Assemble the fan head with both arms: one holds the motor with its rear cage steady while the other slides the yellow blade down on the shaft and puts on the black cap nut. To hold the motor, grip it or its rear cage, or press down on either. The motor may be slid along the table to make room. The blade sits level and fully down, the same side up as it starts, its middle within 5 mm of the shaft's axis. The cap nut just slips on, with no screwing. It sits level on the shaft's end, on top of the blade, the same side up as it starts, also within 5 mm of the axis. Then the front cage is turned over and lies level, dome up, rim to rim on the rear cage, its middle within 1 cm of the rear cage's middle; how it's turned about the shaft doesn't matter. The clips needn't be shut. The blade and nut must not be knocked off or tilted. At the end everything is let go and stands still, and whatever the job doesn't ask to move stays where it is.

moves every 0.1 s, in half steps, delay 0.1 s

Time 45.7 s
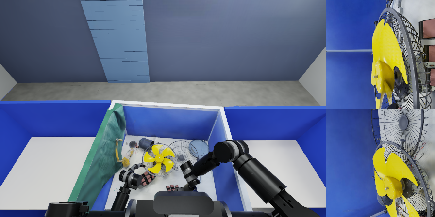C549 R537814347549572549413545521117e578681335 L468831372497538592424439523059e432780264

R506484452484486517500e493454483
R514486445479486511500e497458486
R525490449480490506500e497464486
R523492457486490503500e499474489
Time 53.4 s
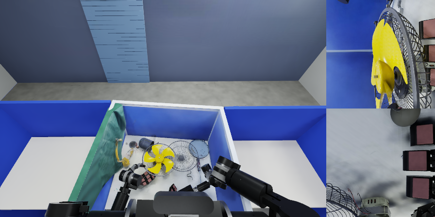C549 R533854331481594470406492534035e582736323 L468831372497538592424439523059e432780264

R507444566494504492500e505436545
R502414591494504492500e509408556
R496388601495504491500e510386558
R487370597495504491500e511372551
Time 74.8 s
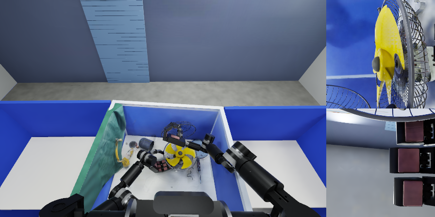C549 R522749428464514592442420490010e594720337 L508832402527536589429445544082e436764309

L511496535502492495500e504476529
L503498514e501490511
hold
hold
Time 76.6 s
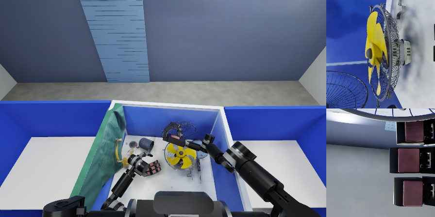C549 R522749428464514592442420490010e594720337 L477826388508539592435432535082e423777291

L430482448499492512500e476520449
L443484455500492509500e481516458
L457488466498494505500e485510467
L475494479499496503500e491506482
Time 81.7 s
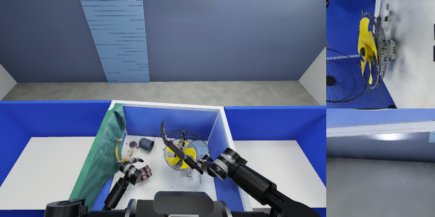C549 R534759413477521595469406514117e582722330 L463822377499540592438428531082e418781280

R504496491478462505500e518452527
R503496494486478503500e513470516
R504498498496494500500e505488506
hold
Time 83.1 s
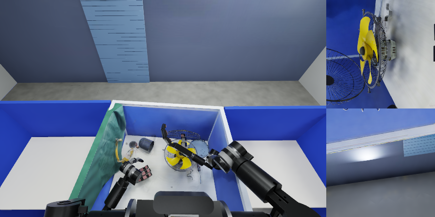C549 R534758411459531586468407519117e584713335 L463822377499540592438428531082e418781280

hold
R498496514499508503500e497500499
R503482548498524505500e492494497
R509472579494538510500e487488496
R516472587487544514500e484486495
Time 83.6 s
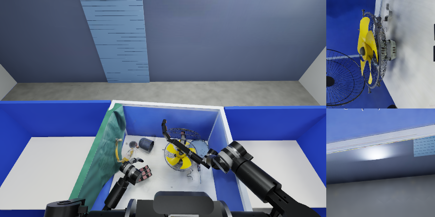C549 R536754422474532591476407526117e583712335 L463822377499540592438428531082e418781280

R519480571485540515500e485486497
R511490542489526510500e492492497
R503498514496508505500e497498499
hold
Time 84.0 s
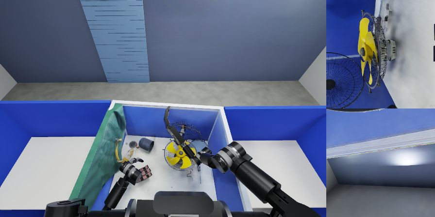C549 R538752432490538592489408537117e581710334 L463822377499540592438428531082e418781280

hold
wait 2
R499500494500496500500e504496503
R495504478500480500500e509486509
R494508458498466501500e519478515
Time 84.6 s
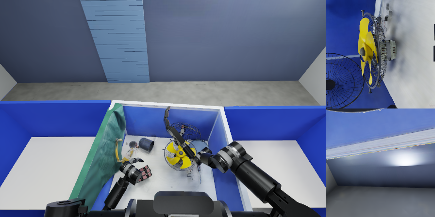C549 R537752429483538591487408536117e582708335 L463822377499540592438428531082e418781280

R497512443494460501500e523472518
R500514444489462501500e522472516
R502510461491476500500e514480510
R502504486496492500500e504494503
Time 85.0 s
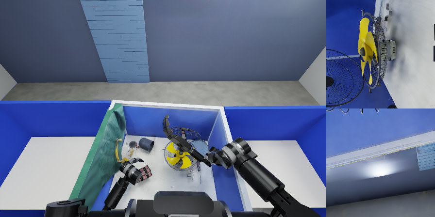C549 R537755418459543581478410537117e586704338 L463822377499540592438428531082e418781280

hold
hold
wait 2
R499502494496508505500e488498495
R496516475481528515500e465486484
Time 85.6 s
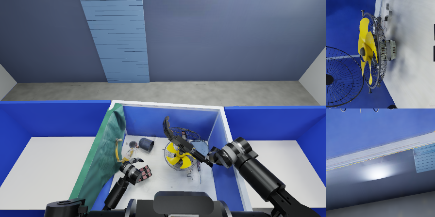C549 R537755417460544581480410539117e584703337 L463822377499540592438428531082e418781280

R491534453469538518500e451478476
R488536450472528515500e460482480
R492516475488510506500e484492490
R497502495
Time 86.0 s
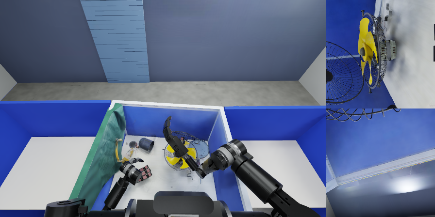C549 R535761410472554579498417556117e578700334 L463822377499540592438428531082e418781280

hold
hold
hold
R500514487497500506500e510516506
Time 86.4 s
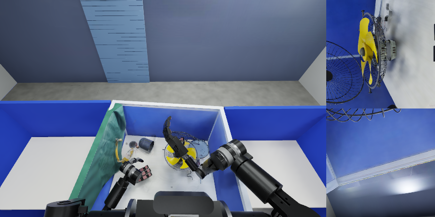C549 R535761410472554579498417556117e579702334 L463822377499540592438428531082e418781280

R504540460494504523500e534556518
R519554450493512533500e551590521
R528544463493514526500e543574514
R518522486497506511500e521534505
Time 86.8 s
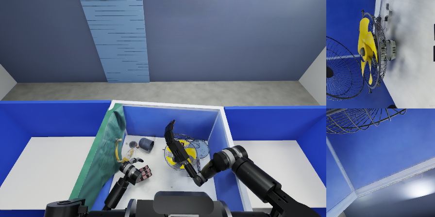C549 R538768401467551579517421558117e584711337 L463822377499540592438428531082e418781280

R504506498
hold
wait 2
R489510492497492499500e496498497
R467540472489474492500e487492493
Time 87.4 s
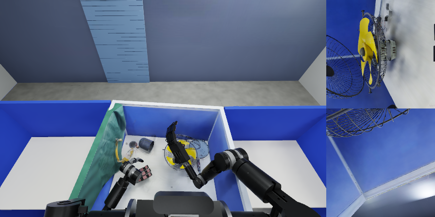C549 R538770400464552577516422560117e585714337 L463822377499540592438428531082e418781280

R454572450483458484500e480488488
R465586442479454477500e477486487
R487580448481462476500e480486488
R502552470489476483500e486492491
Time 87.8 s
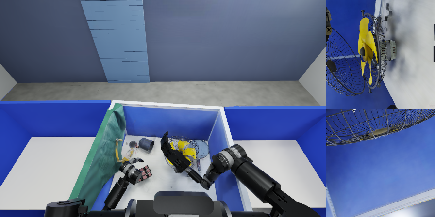C549 R531788388452569554485432572117e582712335 L463822377499540592438428531082e418781280

R503520489495492491500e496496497
hold
hold
hold
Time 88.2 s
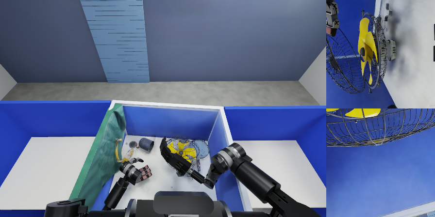C549 R531790387453572551479435573117e581711334 L463822377499540592438428531082e418781280

hold
R492516493496492497500e499504498
R472554476489476488500e495506494
R462592461480464474500e487506489
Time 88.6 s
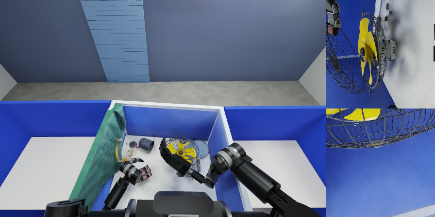C549 R528796384452576543470439574117e580711334 L463822377499540592438428531082e418781280

R473608453478462466500e485504488
R491596462483468468500e487506489
R502562478488480477500e492504493
R501520493497492490500e496500497
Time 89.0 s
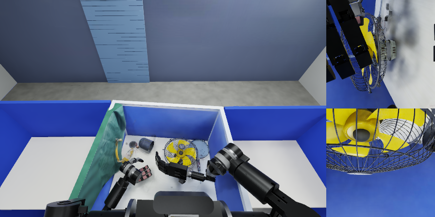C549 R525816376463591521442460571117e578712332 L463822377499540592438428531082e418781280

hold
hold
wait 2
R500504500495502503500e504502503
R503510501482504509500e516504510
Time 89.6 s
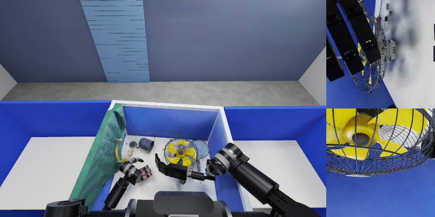C549 R525817376463591519442461571117e579712332 L463822377499540592438428531082e418781280

R503516501467506515500e527504517
R504516503462508518500e533504521
R505510506463510519500e535506520
R505506504468508517500e531504516
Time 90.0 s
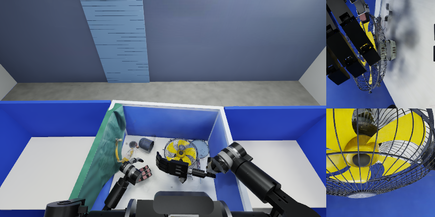C549 R525820376451587496451476584117e584713335 L463822377499540592438428531082e418781280

R503502505482504509500e519502510
R502500504495502503500e507500505
hold
hold
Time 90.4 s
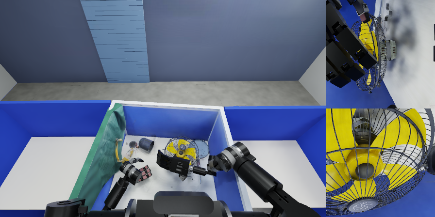C549 R525820376447584490453481586117e587713337 L463822377499540592438428531082e418781280

hold
hold
R497498504498502501500e500500500
R488488511497508506500e497498499
R474474520496518513500e495498498
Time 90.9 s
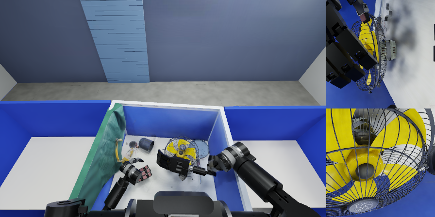C549 R524819378445583491456481588117e587713337 L463822377499540592438428531082e418781280

R466464529494526519500e492496497
R465456536491532523500e490496498
R466450543489538526500e489494497
R472450546486544530500e487494498
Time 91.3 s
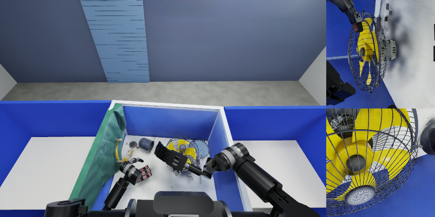C549 R517810386431572501483482597117e585712337 L463822377499540592438428531082e418781280

R482452548483550532500e487494496
R492458545480552531500e487490496
R503466541478552532500e487490496
R514478531474554532500e487490496
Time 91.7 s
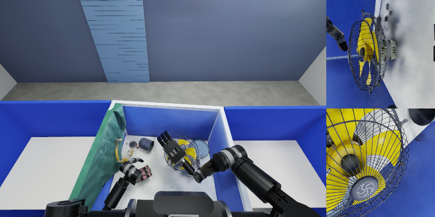C549 R516800397420555523526498597117e582710336 L463822377499540592438428531082e418781280

R521490518472554528500e487490498
R525500505471552526500e487490498
R528510492469550523500e489490497
R528518481468546521500e490490498
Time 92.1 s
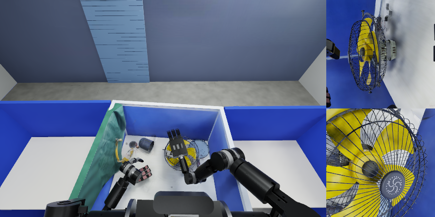C549 R522800399424547545560526575117e580708335 L463822377499540592438428531082e418781280

R525522471470542520500e492492497
R523522466473538514500e492494497
R516522462475532513500e493496499
R510520463479524511500e496496500
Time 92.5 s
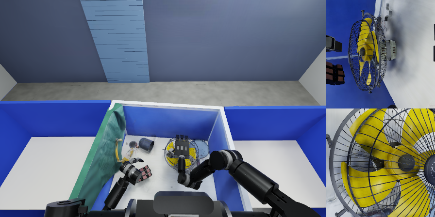C549 R527805391433548556574548547117e578706335 L463822377499540592438428531082e418781280

R508514471485516506500e497498499
R505508484492510502500e497498499
R502504495e497500499
hold
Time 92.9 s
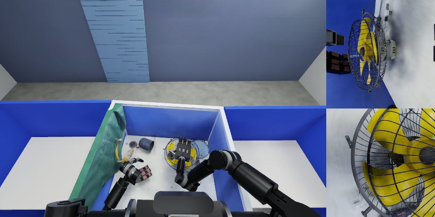C549 R528807388436551558576553537117e577706335 L463822377499540592438428531082e418781280

hold
hold
hold
R494500489e503504501
R485496476e503514501
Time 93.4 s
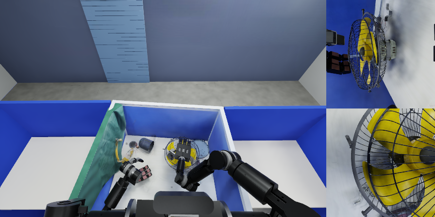C549 R528807387436551558576553537117e577707335 L463822377499540592438428531082e418781280

R484496474e503516501
R491500487e502508499
R498502496
hold
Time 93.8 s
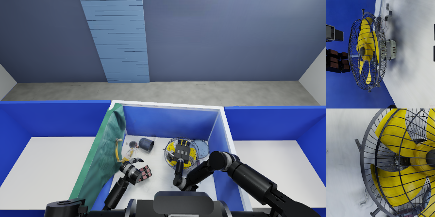C549 R526806384436551558576553537117e578709335 L463822377499540592438428531082e418781280

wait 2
R495502491e500506500
R485506476498498501500e501516497
R484506474e501516497
R494504488e502508499
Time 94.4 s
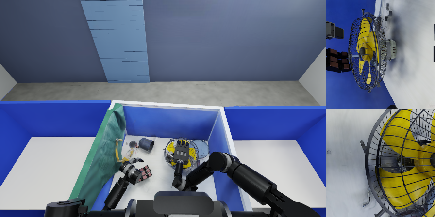C549 R524807381436551557576553538117e578711334 L463822377499540592438428531082e418781280

R498502496
hold
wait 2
R499500489e501500502
R497500477498496501500e501500502
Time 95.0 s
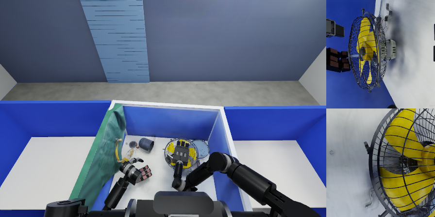C549 R524807379436551557576554537117e578711334 L463822377499540592438428531082e418781280

R496500475e501498502
R498500488e499500498
hold
hold
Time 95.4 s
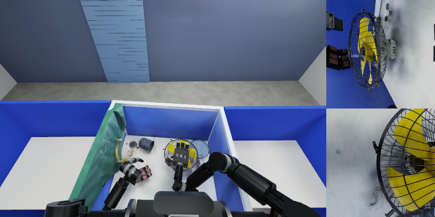C549 R523807376434551556575554538117e578711334 L463822377499540592438428531082e418781280

hold
hold
R497466495e503484505
R489396483505500497500e507452514
R486382482505500497500e505450513
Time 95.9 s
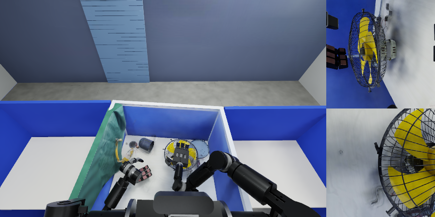C549 R522796374435551557576552539117e579708335 L463822377499540592438428531082e418781280

R490444489e504476507
R496490497
hold
hold
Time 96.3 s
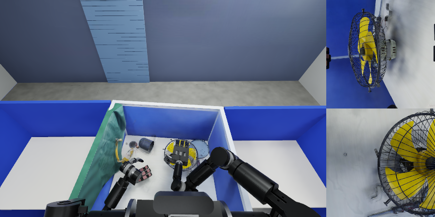C549 R521789373435551556576552539117e579703337 L463822377499540592438428531082e418781280

hold
hold
hold
hold
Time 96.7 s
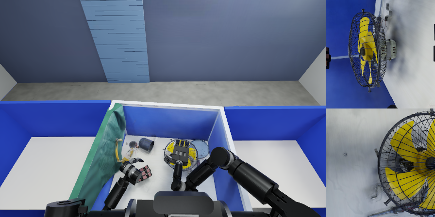C549 R521789373435551557576552539117e579704337 L463822377499540592438428531082e418781280

hold
hold
hold
hold
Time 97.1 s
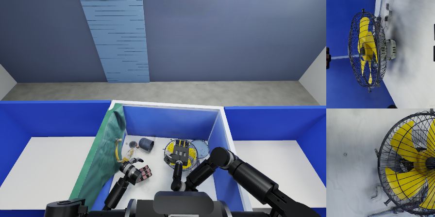C549 R521789373435551557576552539117e579704337 L463822377499540592438428531082e418781280

hold
hold
hold
hold
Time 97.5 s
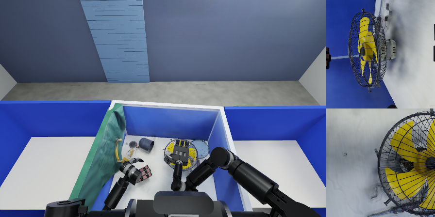C549 R521789373435551557576552539117e579704337 L463822377499540592438428531082e418781280

done
